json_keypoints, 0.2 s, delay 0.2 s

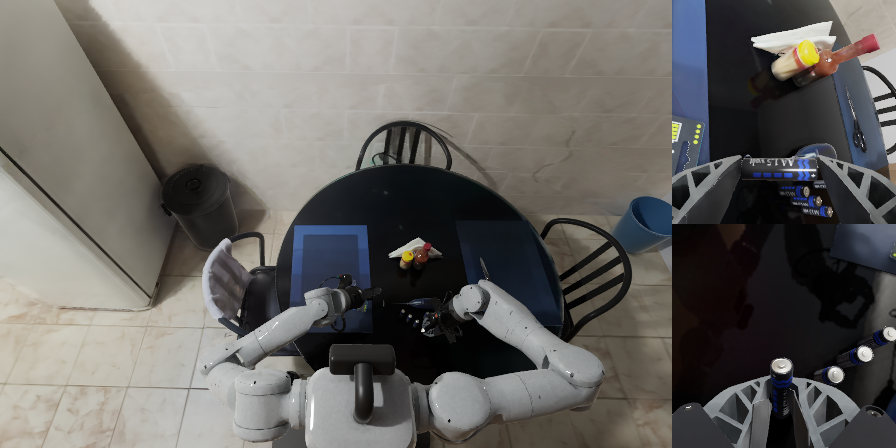R 298 -254 64, -10 47 -88, 95 29 5, 13. L 405 -71 119, 46 -67 -59, -13 -70 70, 50. Camera -139 45 1331, 56 1 -83, 2 -100 0
{"right": {"points": [309.7, -309.7, 169.6, 282.3, -258.6, 63.3, 313.7, -248.9, 65.0]}, "left": {"points": [349.9, 9.0, 189.3, 400.3, -95.7, 143.3, 409.2, -46.6, 94.5]}}

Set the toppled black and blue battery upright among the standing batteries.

{"right": {"points": [309.4, -343.0, 148.3, 292.7, -262.3, 60.5, 312.5, -260.1, 61.0]}, "left": {"points": [350.0, 8.9, 189.3, 400.8, -93.9, 141.5, 409.0, -48.4, 96.2]}}
